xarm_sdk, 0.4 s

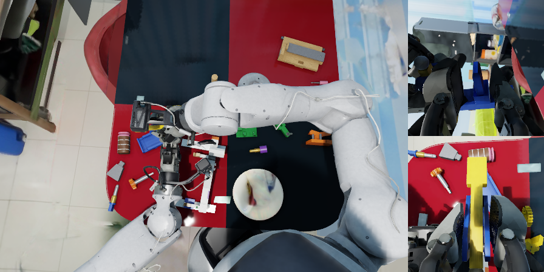R 481 -44 298, 46 53 -71, 73 -68 -3, 26. L 447 -73 255, 73 -68 -2, -9 -8 -99, 24. Camera 253 -33 994, 17 -14 -97, -64 -77 0
right.set_servo_cartesian([481.3, -44.1, 297.7, -177.7, -44.4, 45.6])
right.set_gripper_position(184)
left.set_servo_cartesian([447.4, -72.8, 255.0, -90.9, -7.0, -133.1])
left.set_gripper_position(169)

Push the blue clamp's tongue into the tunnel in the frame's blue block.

right.set_gripper_position(0)
left.set_servo_cartesian([424.9, -52.1, 255.1, -91.0, -7.0, -133.0])
left.set_gripper_position(170)
